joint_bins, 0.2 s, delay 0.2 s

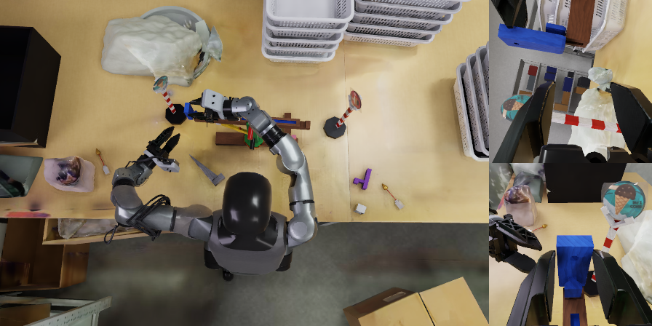R joints -112 -10 58 53 65 22 47, 328 199 290, 1 95 -31, 100 -1 0, 30. L joints -51 109 -84 10 8 -54 52, 274 258 208, 83 -56 -2, -14 -17 -97, 46. Camera -48 9 1340, 21 2 -98, 10 -100 0

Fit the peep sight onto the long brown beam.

130 128 129 126 128 127 127 0 128 128 128 128 128 128 128 146
